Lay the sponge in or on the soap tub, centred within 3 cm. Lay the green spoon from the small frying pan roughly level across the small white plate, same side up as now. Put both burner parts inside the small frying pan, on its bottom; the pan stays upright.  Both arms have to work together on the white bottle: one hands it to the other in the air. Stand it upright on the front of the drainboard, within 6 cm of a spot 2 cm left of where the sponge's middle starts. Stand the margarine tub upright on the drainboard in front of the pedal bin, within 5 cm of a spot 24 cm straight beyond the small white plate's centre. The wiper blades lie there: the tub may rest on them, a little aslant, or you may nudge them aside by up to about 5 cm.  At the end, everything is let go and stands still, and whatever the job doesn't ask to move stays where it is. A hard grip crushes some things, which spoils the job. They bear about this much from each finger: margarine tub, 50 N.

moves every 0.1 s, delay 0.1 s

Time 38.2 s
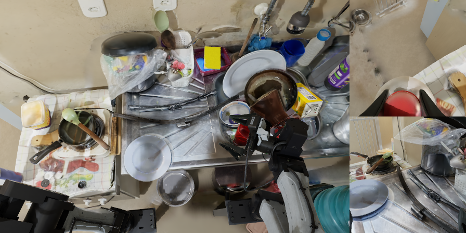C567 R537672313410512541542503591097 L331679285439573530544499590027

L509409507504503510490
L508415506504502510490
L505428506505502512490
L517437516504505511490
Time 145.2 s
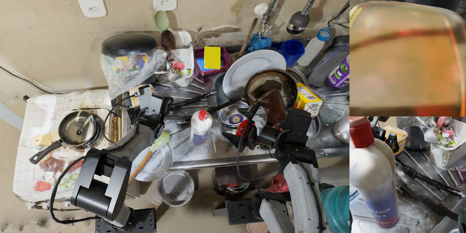C567 R543673321423536553557503582097 L468703351472567568593502536098

L498492505504500502500
L498490505504499503500
L497488505503500505500
L497486505501500507500
L497484505500500510500
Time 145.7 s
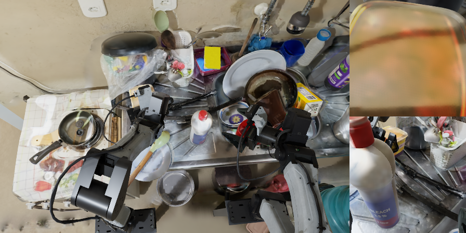C567 R543673321423536553557503582097 L468703351471567568593503537098

L497482505498500513500
L498480505498500514500
L499478505498500515500
L501477505498501514500
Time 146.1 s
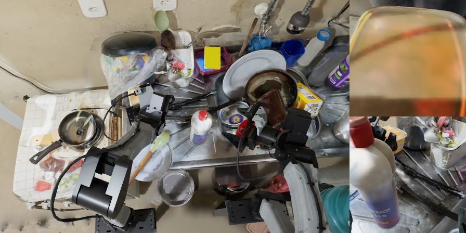C567 R543673321423536553557503582097 L466702351463567565592514537098

L503477506499501514500
L504476507499501514500
L505475507499501514500
L506476507500501513500
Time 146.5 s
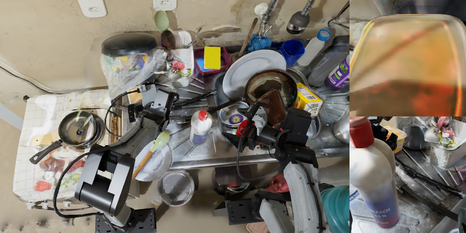C567 R543673321423536553557503582097 L465700351457566562590525536099

L505477507500501511500
L505479506502501508500
L504480507503501506500
L504480506504501505500
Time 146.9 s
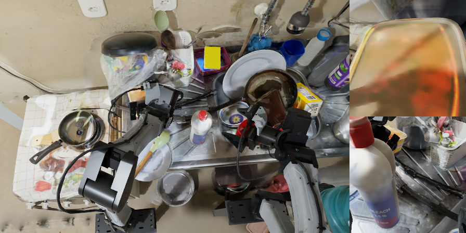C567 R543673321423536553557503582097 L466698351452564559588534534099

L504481507504501504500
L504481507504501504500
L504482507504500503500
L504485507505500501500
